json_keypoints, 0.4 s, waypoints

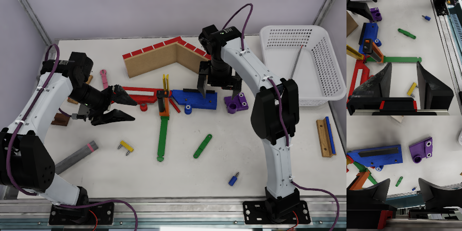R 369 -144 113, 12 -10 -99, -17 -98 8, 88. L 255 137 203, -5 -64 -77, -100 8 0, 50. Camera -177 -14 929, 50 3 -87, 0 -100 -3
{"right": {"points": [354.9, -131.9, 231.9, 378.0, -90.6, 109.0, 359.5, -197.1, 117.5]}, "left": {"points": [260.4, 213.3, 295.3, 220.1, 139.4, 203.0, 289.4, 134.1, 203.2]}}

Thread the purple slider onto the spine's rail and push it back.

{"right": {"points": [352.2, -126.3, 225.8, 399.2, -116.5, 103.2, 338.8, -204.5, 120.8]}, "left": {"points": [260.5, 213.4, 295.4, 219.9, 139.4, 203.1, 290.0, 134.2, 203.3]}}
